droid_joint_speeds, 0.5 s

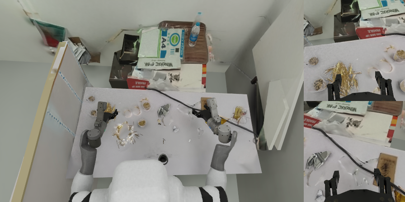R joints -7 17 22 -116 -9 56 47, 460 -329 200, 77 21 -61, 26 -97 -2, 72. L joints 5 22 4 -124 -35 61 16, 469 215 198, 80 -14 -59, -16 -99 1, 72. Camera 74 -16 1253, 39 -2 -92, -4 -100 1

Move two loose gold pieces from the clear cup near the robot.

[0.05, 0.33, -0.31, 0.03, -0.07, -0.08, 0.19, 0.74, 0.00, 0.00, 0.00, 0.00, 0.00, 0.00, 0.00, 0.00]
